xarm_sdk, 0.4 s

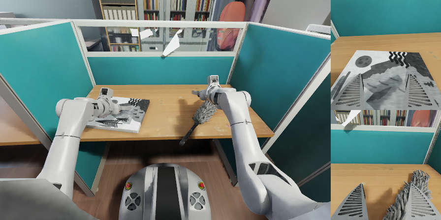R 511 -233 125, 89 -1 -45, 0 -100 3, 119. L 428 283 58, 80 -7 -59, -9 -100 0, 119. Base. Camera -230 25 561, 78 -3 -62, -1 -100 2
right.set_servo_cartesian([510.6, -233.2, 124.7, 176.1, -63.4, 3.4])
right.set_gripper_position(844)
left.set_servo_cartesian([427.8, 283.2, 57.7, 179.7, -53.7, -4.8])
left.set_gripper_position(843)
base.move(0.0, 0.0, 0.0)

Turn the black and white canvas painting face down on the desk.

right.set_servo_cartesian([510.6, -233.2, 124.6, 176.1, -63.4, 3.4])
left.set_servo_cartesian([425.0, 284.6, 48.7, 179.7, -53.7, -4.8])
